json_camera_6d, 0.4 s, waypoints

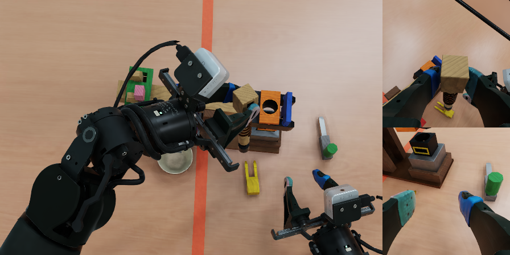R 178 84 863, -30 -77 57, 95 -21 22, 43. L 69 -32 699, 83 -25 50, 51 71 -48, 23. Camera 914, 0 -29 -96
{"right": {"position": [0.178, 0.084, 0.863], "rotation": [0.052, -0.609, -0.791, 0.953, -0.206, 0.222], "gripper": 0.043}, "left": {"position": [0.069, -0.032, 0.699], "rotation": [0.235, -0.653, -0.720, 0.509, 0.714, -0.481], "gripper": 0.023}}

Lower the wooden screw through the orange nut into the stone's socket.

{"right": {"position": [0.219, 0.071, 0.883], "rotation": [-0.011, -0.680, -0.733, 0.987, -0.127, 0.102], "gripper": 0.045}, "left": {"position": [0.102, -0.062, 0.686], "rotation": [0.267, -0.494, -0.828, 0.447, 0.824, -0.347], "gripper": 0.000}}
